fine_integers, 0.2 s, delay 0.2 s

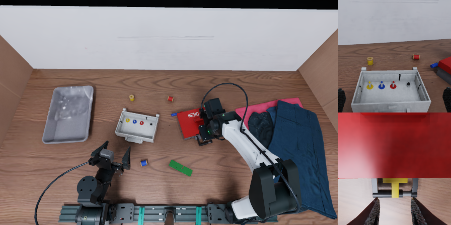R 325 -166 91, 18 5 -98, 27 -96 0, 28. L 235 208 193, 96 -25 -11, -25 -97 5, 91. Camera 41 18 876, 45 -1 -89, 0 -100 1
32462,-16570,9112,-30757,-4303,-2824,2843,23481,20754,19258,21920,-2272,19436,9100

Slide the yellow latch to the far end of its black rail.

32322,-16583,7212,-30891,-4316,-2089,2830,23481,20754,19262,21918,-2272,19437,9100
